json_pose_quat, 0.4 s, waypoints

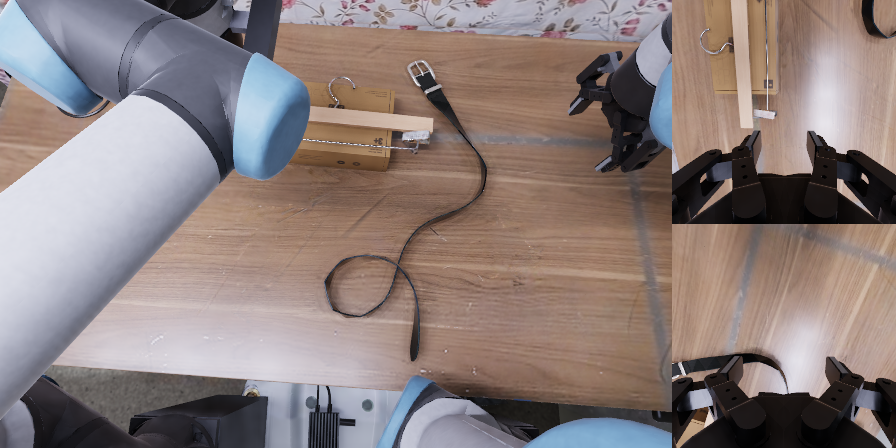R 466 -354 209, 0 0 -100, -96 -27 0, 85. L 493 143 251, 7 0 -100, -99 9 -7, 47. Camera 153 -4 748, 31 1 -95, 2 -100 0
{"right": {"position": [0.466, -0.354, 0.209], "rotation": [0.001, 0.795, -0.606, -0.002], "gripper": 0.085}, "left": {"position": [0.493, 0.143, 0.251], "rotation": [0.026, -0.675, 0.737, -0.026], "gripper": 0.047}}

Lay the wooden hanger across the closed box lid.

{"left": {"position": [0.492, 0.144, 0.249], "rotation": [0.024, -0.675, 0.737, -0.024]}}
